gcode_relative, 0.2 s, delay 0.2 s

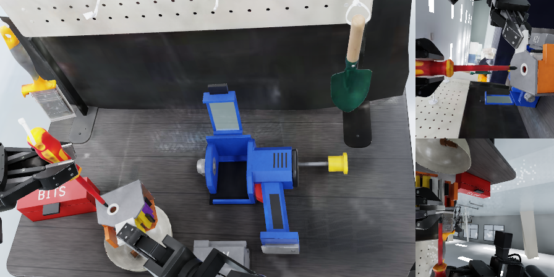R 387 89 160, 48 86 -17, 9 15 99, 7. L 443 151 297, 38 -91 -18, 90 41 -16, 24. Camera 154 -200 856, 49 23 -84, 12 -97 -19

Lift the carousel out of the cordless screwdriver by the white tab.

T1 G91 G1 X0.0 Y0.0 Z0.0 A0.0 B0.0 C0.0 S0.0
T2 G91 G1 X1.8 Y-3.4 Z-8.0 A0.1 B0.1 C-0.6 S0.0
